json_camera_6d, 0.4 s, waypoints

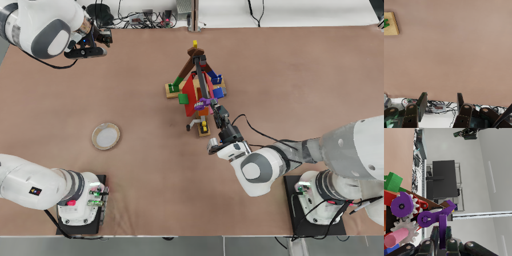R 84 -93 724, -39 -88 29, 1 -32 -95, 11. L -355 -326 741, -5 -8 100, -99 16 -4, 44. Camera 934, -1 -35 -94
{"right": {"position": [0.084, -0.093, 0.724], "rotation": [-0.921, 0.366, -0.132, 0.010, -0.316, -0.949], "gripper": 0.011}, "left": {"position": [-0.355, -0.326, 0.741], "rotation": [0.158, 0.983, 0.089, -0.986, 0.162, -0.038], "gripper": 0.044}}

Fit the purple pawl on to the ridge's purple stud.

{"right": {"position": [0.082, -0.100, 0.728], "rotation": [-0.916, 0.378, -0.133, 0.004, -0.322, -0.947], "gripper": 0.000}, "left": {"position": [-0.355, -0.326, 0.742], "rotation": [0.158, 0.983, 0.089, -0.986, 0.161, -0.038], "gripper": 0.045}}
